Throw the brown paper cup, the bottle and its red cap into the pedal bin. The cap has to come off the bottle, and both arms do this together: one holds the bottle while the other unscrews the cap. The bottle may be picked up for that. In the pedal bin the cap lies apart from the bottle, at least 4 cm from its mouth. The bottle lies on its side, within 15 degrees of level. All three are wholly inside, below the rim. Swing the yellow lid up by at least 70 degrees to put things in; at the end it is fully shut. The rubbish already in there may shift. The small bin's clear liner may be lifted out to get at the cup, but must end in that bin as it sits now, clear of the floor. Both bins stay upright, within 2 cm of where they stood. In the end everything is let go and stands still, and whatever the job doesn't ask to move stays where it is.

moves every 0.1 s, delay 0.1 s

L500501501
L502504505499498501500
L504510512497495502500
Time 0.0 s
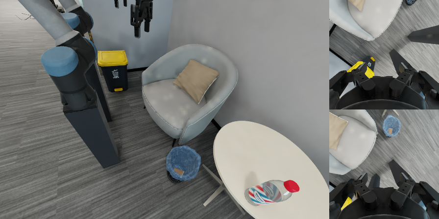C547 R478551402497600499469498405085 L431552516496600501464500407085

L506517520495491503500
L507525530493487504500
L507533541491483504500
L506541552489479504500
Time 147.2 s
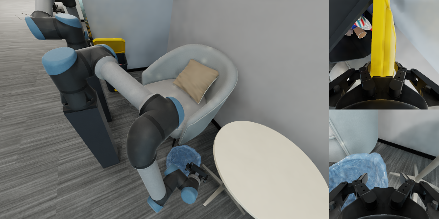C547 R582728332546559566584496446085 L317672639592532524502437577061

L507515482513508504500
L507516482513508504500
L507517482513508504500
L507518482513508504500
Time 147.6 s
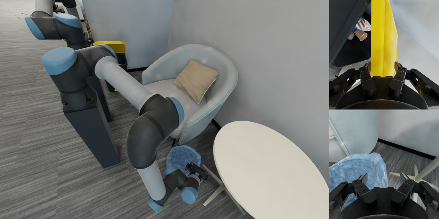C547 R582728332546559566584496446085 L318675635592532522509429570061

L507519483513508505500
L507519483513508505500
L507519484513507505500
L507520485513507506500
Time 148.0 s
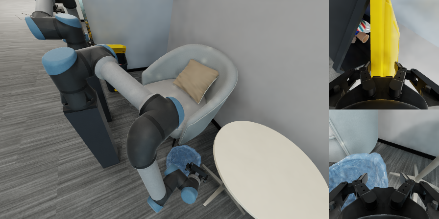C547 R582728332546559566584496446085 L319680631592534520516422561061

L507520485513507506500
L507521486513508506500
L507521487513508506500
L507521487512508506500
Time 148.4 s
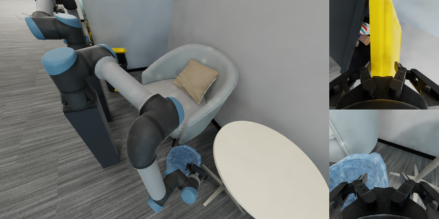C547 R582728332546559566584496446085 L320684628591536518523417550061

L506521488512508507500
L506522488513508507500
L505522489513508507500
L505522489513508507500
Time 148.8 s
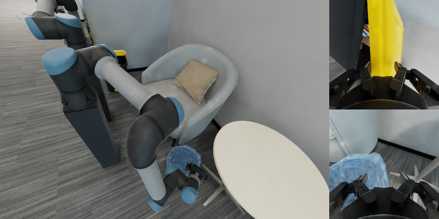C547 R582728332546559566584496446085 L321689626590539517530413540061

L505522489513507507500
L504521490512507507500
L503520491512506507500
L500517492510505506500
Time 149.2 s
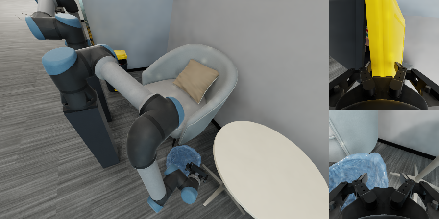C547 R582728332546559566584496446085 L322694624589543516538412529061

L498514493509504505500
L496511493507503504500
L494509494505502503500
L492507494504501502500
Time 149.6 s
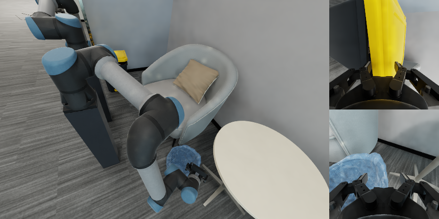C547 R582728332546559566584496446085 L321697623588545517542412521061

L491506494503501502500
L490504495
L492503496
L492502497501500500507
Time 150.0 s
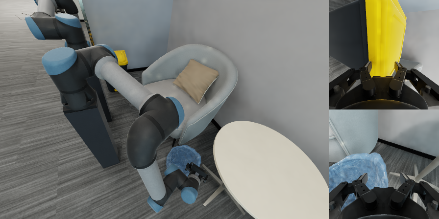C547 R582728332546559566584496446085 L319698622587546517543412519061

L492501497501500500507
L492501497501500500507
L493500497501500500507
L493500498
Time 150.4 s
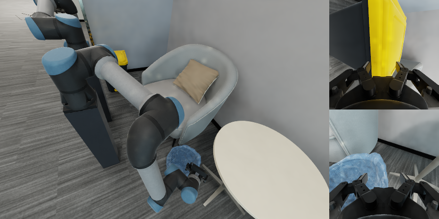C547 R582728332546559566584496446085 L317698621587546518543412518068

L494500498
L495500499
L495500499500500501517
L496499499500500501517
